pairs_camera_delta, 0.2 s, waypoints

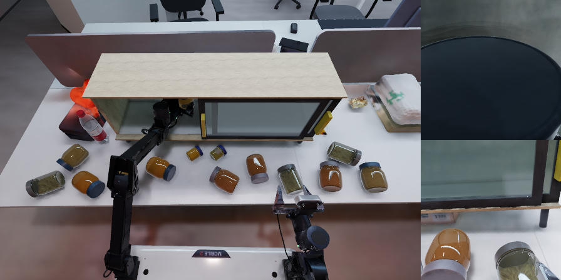R 295 178 740, -3 -81 58, 100 0 5, 88. L -121 -192 970, 43 -69 59, 90 36 -23, 87. Camera 891, -1 -52 -85

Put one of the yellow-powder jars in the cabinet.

L: position x=-2 y=+9 z=+10 rotation rx=-0.9 ry=-0.6 rz=-0.2 grip=+2
